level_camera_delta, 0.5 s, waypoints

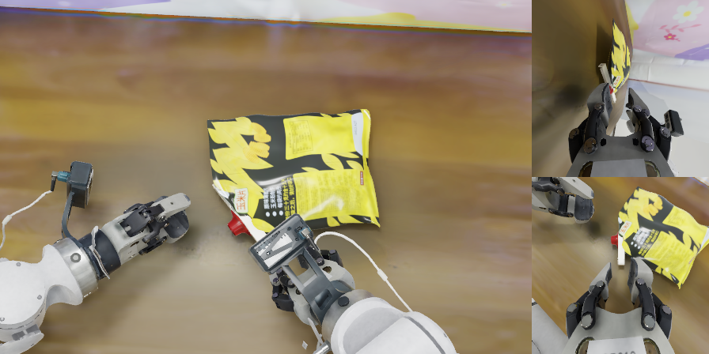R 21 966 195, -48 63 61, 79 1 62, 27. L -112 977 264, 76 29 58, 23 -96 18, 28. Camera 1055, 0 96 30, 100 0 0

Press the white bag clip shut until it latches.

done
